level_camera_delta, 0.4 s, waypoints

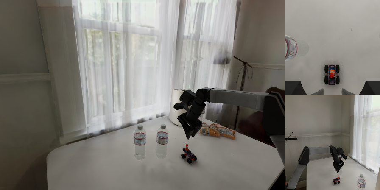R 260 412 643, -20 94 29, 84 1 54, 36. Camera 551, 0 28 96, 100 -1 0

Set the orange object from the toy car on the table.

R500510498497500497501
